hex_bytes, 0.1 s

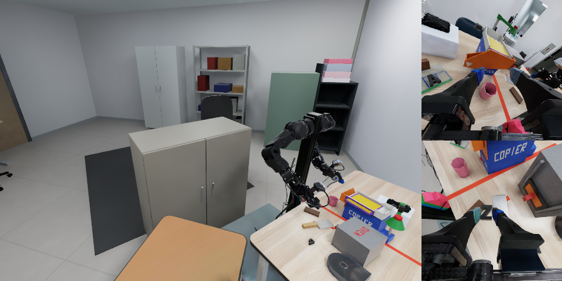R 579 736 863, 72 69 11, 9 6 -99, 21. L 791 697 1026, 19 8 -98, -84 -51 -20, 51. Camera 843, 0 39 92, 100 0 0

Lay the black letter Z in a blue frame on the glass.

7F583579A75F7E58A5D957FD87F7FF71F8217DC71F
